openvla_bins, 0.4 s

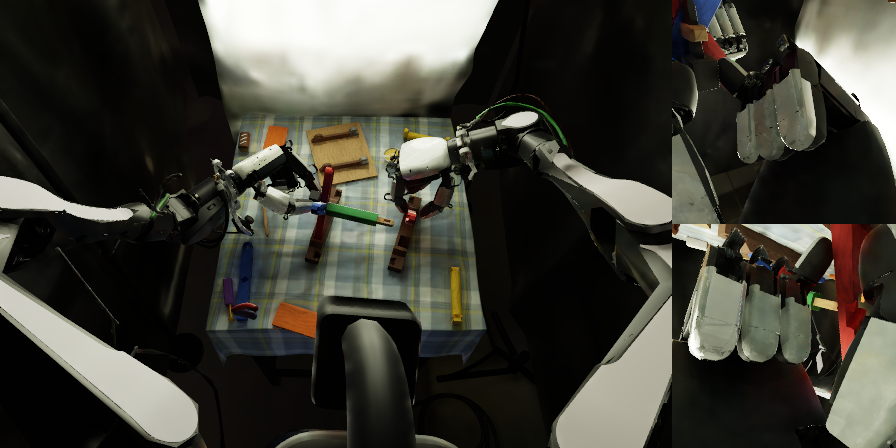R 152 -26 843, -25 96 16, 95 27 -17, 21, tips 45 96 67, 46 49 72, 24 75 6, 38 73 -9, 50 73 -26. L -42 -48 789, 96 23 -16, 27 -85 45, 16, tips 39 -93 70, 39 -50 72, 23 -73 11, 38 -73 -4, 48 -73 -18. Camera 755, 1 -50 -86

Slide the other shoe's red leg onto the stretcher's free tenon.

128 130 131 125 128 129 71 128 128 128 128 128 128 128 128 128 128 128 128 128 128 128 128 128 128 128 128 128 0 128 128 128 128 128 128 128 128 128 128 128 128 128 128 128
